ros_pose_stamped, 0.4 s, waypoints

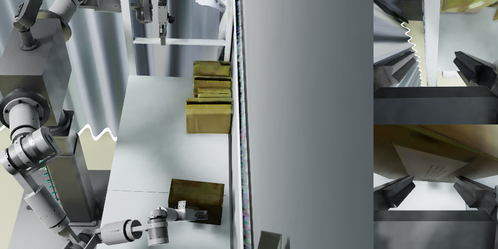R 539 -407 64, 35 45 -82, 94 -11 34, 74. L 398 465 223, -1 -3 -100, -1 -100 3, 74. Camera 521 -1312 1615, 0 66 -75, 100 1 0
right_pose: {position: {x: 0.5391, y: -0.4074, z: 0.0641}, orientation: {x: -0.684, y: -0.666, z: -0.295, w: 0.042}}
right_gripper: {position: 0.0742}
left_pose: {position: {x: 0.3977, y: 0.4651, z: 0.2233}, orientation: {x: 1.000, y: -0.005, z: -0.005, w: 0.015}}
left_gripper: {position: 0.0742}

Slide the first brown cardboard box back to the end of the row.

right_pose: {position: {x: 0.5525, y: -0.2952, z: 0.0649}, orientation: {x: -0.678, y: -0.672, z: -0.294, w: 0.046}}
